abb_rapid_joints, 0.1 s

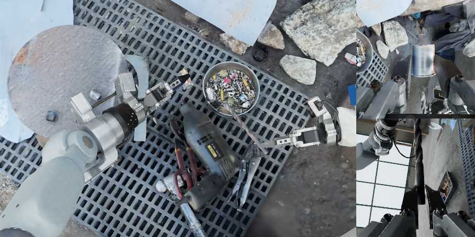R joints -79 40 1 97 88 -26 -45, 298 -60 286, 33 94 -4, 20 -11 -97, 10. L joints 155 43 -76 -85 -139 17 39, 496 28 342, 19 -93 -32, -18 -35 92, 27. Camera 167 228 1373, 24 -14 -96, -50 -87 0
T_ROB_R: MoveAbsJ [-78.8,40.3,1.3,96.5,87.9,-26.2,-44.7], vmax, fine, tool0;
T_ROB_R: g_MoveTo 10.1;
T_ROB_L: MoveAbsJ [155.0,43.5,-76.3,-84.5,-139.2,17.4,39.5], vmax, fine, tool0;
T_ROB_L: g_MoveTo 27.2;

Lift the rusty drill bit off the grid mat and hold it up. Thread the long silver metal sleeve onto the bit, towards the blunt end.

T_ROB_R: MoveAbsJ [-84.2,41.3,1.8,102.2,96.0,-23.3,-38.8], vmax, fine, tool0;
T_ROB_R: g_MoveTo 0.0;
T_ROB_L: MoveAbsJ [157.9,42.1,-77.2,-91.1,-146.5,12.1,35.2], vmax, fine, tool0;
T_ROB_L: g_MoveTo 0.0;
